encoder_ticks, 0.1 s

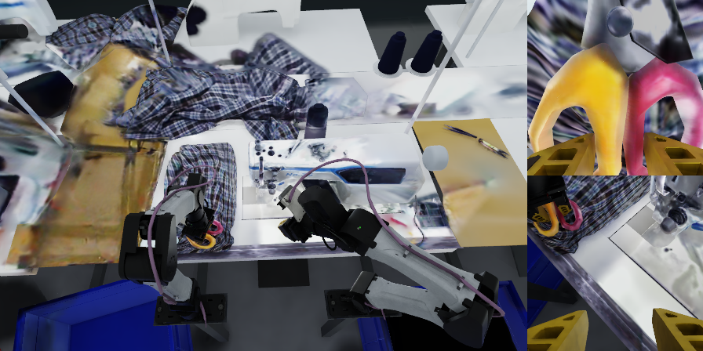R joints 50 54 51 -43 2 2, 183 -42 213, 48 51 -72, 74 -68 1, 42. L joints -5 89 46 -47 0 -73, 232 228 25, -1 -1 -100, 93 -37 -1, 32. Camera -174 21 976, 55 0 -84, -3 -100 -2
2613,2660,2629,1556,2072,2067,42,1989,3062,2570,1510,2053,1219,32

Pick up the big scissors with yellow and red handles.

2613,2660,2629,1556,2072,2067,42,1989,3061,2576,1504,2048,1214,0
